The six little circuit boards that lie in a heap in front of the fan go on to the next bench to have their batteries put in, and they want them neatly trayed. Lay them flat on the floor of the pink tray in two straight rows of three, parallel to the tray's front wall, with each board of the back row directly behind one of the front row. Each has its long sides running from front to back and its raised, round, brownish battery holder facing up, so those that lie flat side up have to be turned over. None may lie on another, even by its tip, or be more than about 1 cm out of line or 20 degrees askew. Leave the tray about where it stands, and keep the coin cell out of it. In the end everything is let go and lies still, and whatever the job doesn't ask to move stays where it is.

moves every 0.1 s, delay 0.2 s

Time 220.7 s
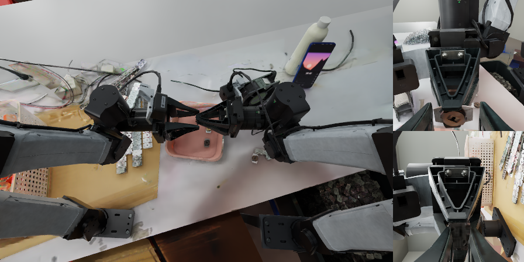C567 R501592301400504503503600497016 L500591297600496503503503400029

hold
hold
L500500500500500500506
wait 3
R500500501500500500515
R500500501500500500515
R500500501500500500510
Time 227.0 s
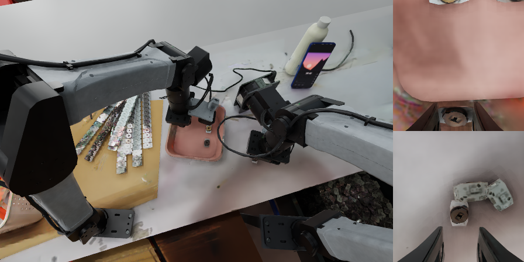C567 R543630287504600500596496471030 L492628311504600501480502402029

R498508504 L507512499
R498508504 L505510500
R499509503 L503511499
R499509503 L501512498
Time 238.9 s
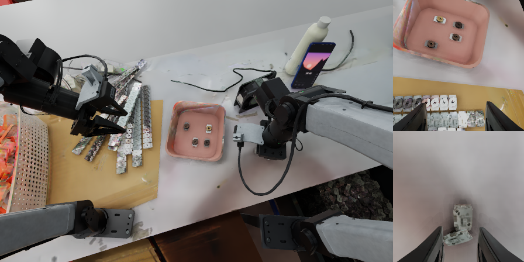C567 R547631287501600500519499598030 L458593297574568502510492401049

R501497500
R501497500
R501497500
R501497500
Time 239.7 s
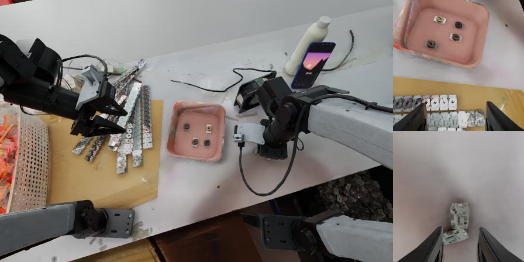C567 R547630287500600502517498599030 L458593297574568502510492401049

hold
R500505499
R500509499
R500512500
R500509502
R499509503
R499511502
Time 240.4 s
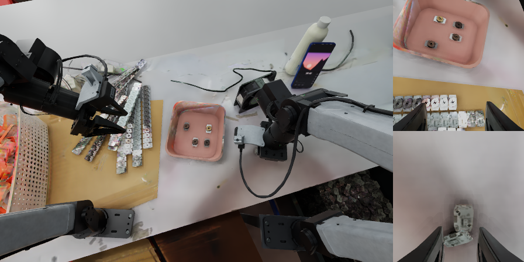C567 R547632286500600502517498599030 L458593297574568502510492401049

R499512501
R500512501
R499511501
R499511501
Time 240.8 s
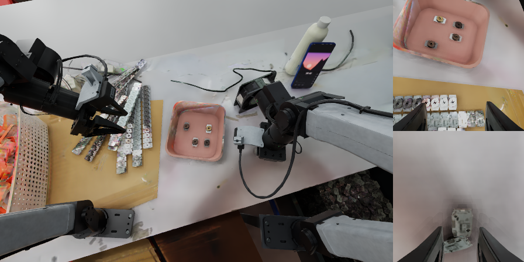C567 R547634286500600503517498598030 L458593297574568502510492401049

R499509501
R499507501
R499506501
R500505500
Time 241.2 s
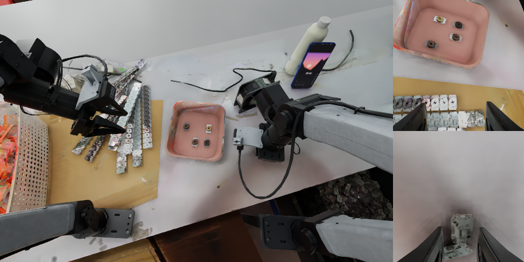C567 R547635287500600503517497598030 L458593297574568502510492401049

R500505500
R500504500
R500503500
hold
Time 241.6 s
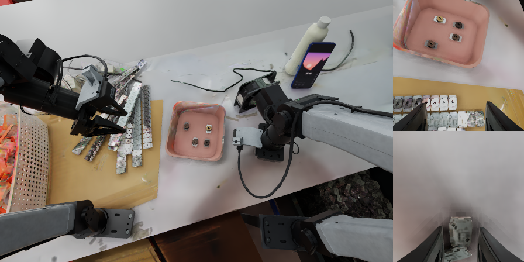C567 R547636287500600502517498599030 L458593297574568502510492401049

hold
hold
hold
R500500499500501500485
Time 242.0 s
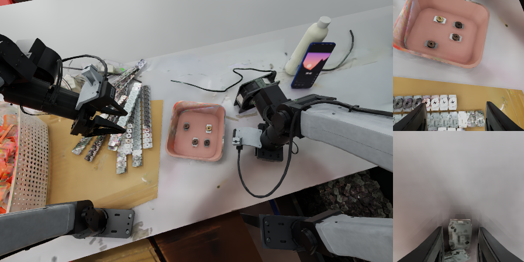C567 R547636287500600502517498598030 L458593297574568502510492401049

R500500499500501500485
R500500499500501500491
hold
hold
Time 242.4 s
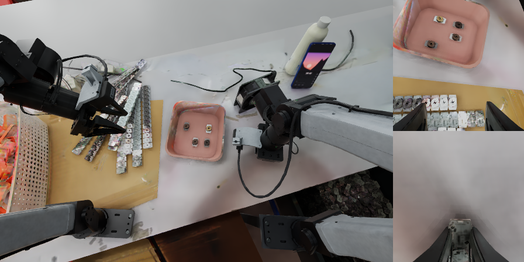C567 R547636287500600502517498598017 L458593297574568502510492401049

hold
R499494500500500500494 L502500501501500498500
R499489500500500500494 L504500501501500496500
R497478500496504504494 L508499501502501493500
R495468500493507509504 L512497501503501490500
R490458504490512514500 L516496502504501488500
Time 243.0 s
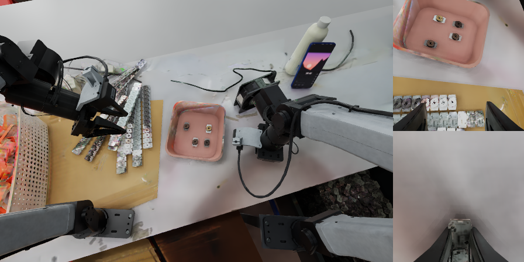C567 R547636286500600500517500598016 L458594297574567502510491401049

R486455501487514517500 L519495503504501487500
R480457496484514518500 L521493503505501486500
R477461492481514519500 L523492504505501486500
R475467490479515519500 L524491503505502486500
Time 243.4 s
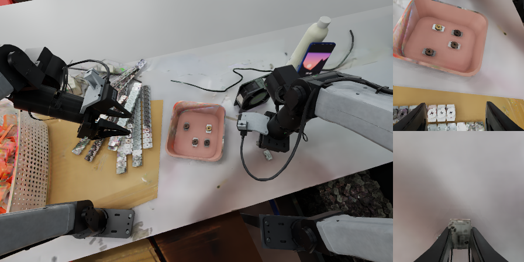C567 R545623291485599495529509595016 L461595297580560503510491401049

R475468491479516519500 L524490503506501486500
R473470493479516519500 L523489503506501486500
R472470494480516520500 L522489503506501486500
R471472496480516520500 L522487504506501485500
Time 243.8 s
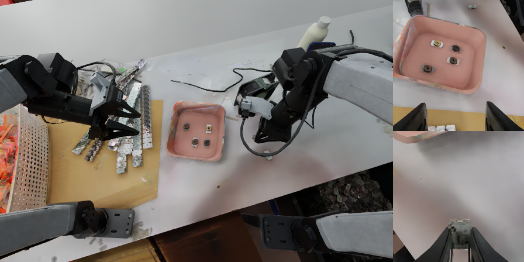C567 R538614292466592483539531587016 L466596297586551503508492401049

R471472497480516521500 L523487503506501485500
R470473499481517521500 L523487503506501485500
R470473500481517521500 L523486503506501485500
R469473501481517521500 L522486504507501485500
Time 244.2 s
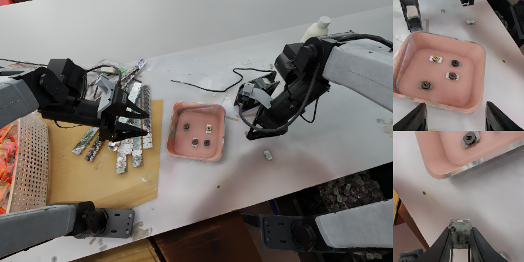C567 R531608293446581475543552574016 L471596297591542503507493400049

R469473503482517521500 L522486504506501485500
R468474505482517521500 L521485504507501486500
R468475506482517521500 L521484505507502485500
R468479506482517522500 L521484505507502485500
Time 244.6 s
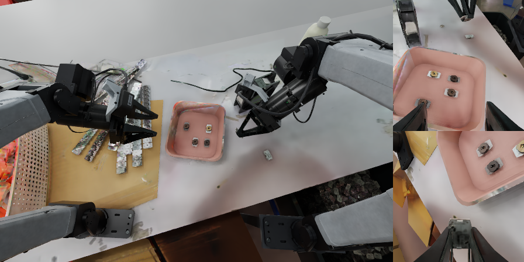C567 R524602294429565473543570556016 L476596296595532504507493400049

R468482506482517522500 L522483505507502485500
R467482506482517522500 L522483505508502485500
R465480508484517522500 L521480506509502485500
R466477510486517522500 L521479507510502485500
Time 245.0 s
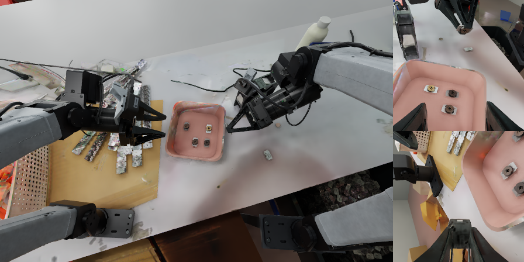C567 R517599296414546477537586534016 L481597296597522505506493400050

R467472512489516522500 L520477507510502486500
R475472515494511519500 L516478506510503489500
R477472517496509518500 L513479506510502490500
R479473517498508516500 L512480504510502491500
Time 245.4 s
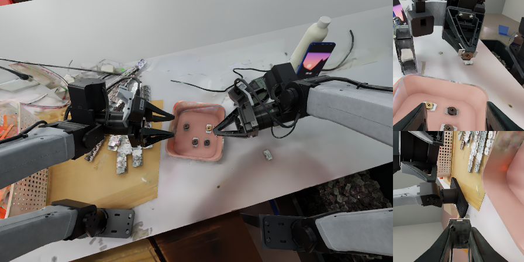C567 R509599295405530487528595511016 L486596297599512505506494400050

R480474512499507515500 L512484501508503491500
R481471512501506514500 L511484500508503492500
R485469511505504512500 L508484501508502494500
R486471511505505512500 L508484500509502494500
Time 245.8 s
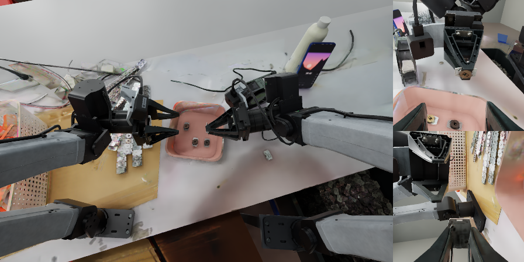C567 R505599298402519493519598499016 L488595298600505505505495400050

R487477510503506511500 L508486499509502494500
R487484508500508511500 L509489498507502493500
R488483507501508510500 L508489499507501494500
R491480508505506509500 L506487500508501495500
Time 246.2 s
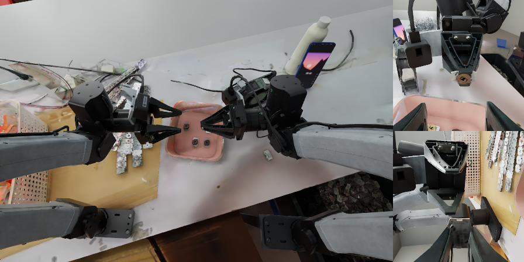C567 R502597299401511497511599493016 L490595298600501504504496400050

R495478508507504507500 L504485500509500496500
R497481507508503505500 L503487500507500497500
R497486505507502504500 L503491500506500498500
R497488505507502503500 L503492500505500498500
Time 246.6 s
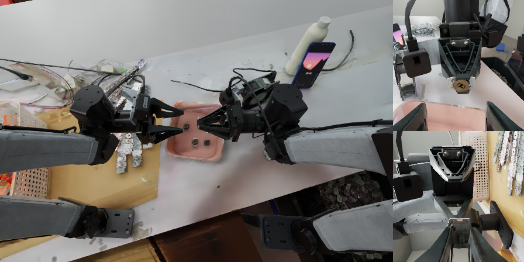C567 R501595299400506500506599491016 L490593298600498504504498400050

R497490504506502503500 L503494500504500498500
R498493503504501502500 L502496501503499499500
R498496502503501501500 L501498501
R499498501
